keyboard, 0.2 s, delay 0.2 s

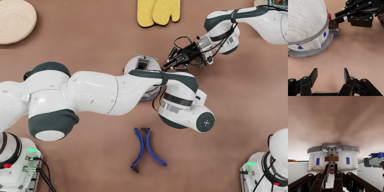R 106 1024 576, -85 38 -36, 39 -1 -92, 17. L 137 1032 408, -16 82 55, 96 -1 29, 65. Camera 1090, 0 92 38, 100 0 0

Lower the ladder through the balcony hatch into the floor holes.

R> z14 L> a3 r6 w1 x1
